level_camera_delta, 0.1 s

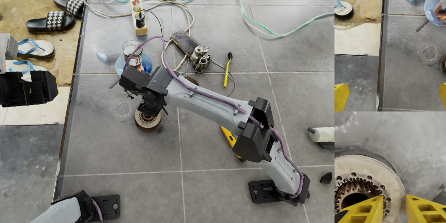R -25 634 269, -7 97 23, 49 -17 85, 22. L -294 379 197, -4 88 48, 99 -1 11, 94. Camera 685, 4 93 36, 100 -4 0

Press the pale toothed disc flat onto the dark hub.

R500500500500500500495 L500500500
